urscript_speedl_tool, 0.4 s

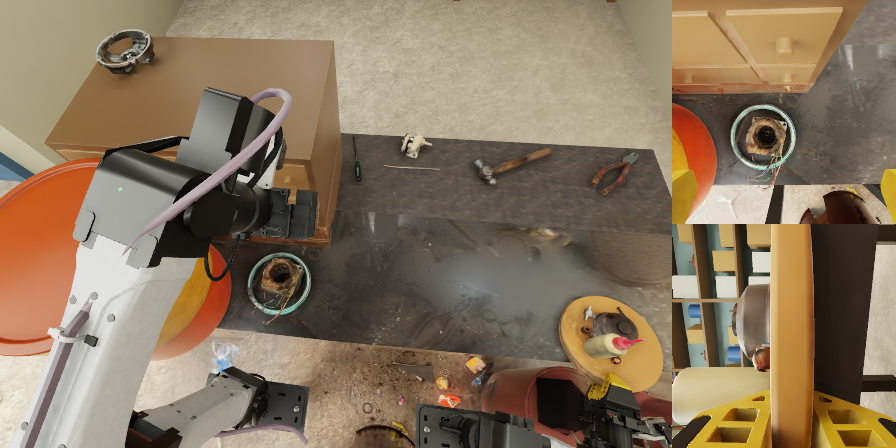R 526 785 9, 31 3 95, -1 100 -3, 14. L -123 412 233, 4 88 47, 99 2 -12, 94. Camera 795, -5 89 45, 100 6 0

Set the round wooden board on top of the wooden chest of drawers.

speedl(in_tool([0.000, -0.029, 0.000, 0.00, 0.01, -0.01]), a=5) # right
rq_move(255) # right
speedl(in_tool([0.000, 0.000, 0.000, 0.00, 0.00, 0.00]), a=5) # left
rq_move(0) # left
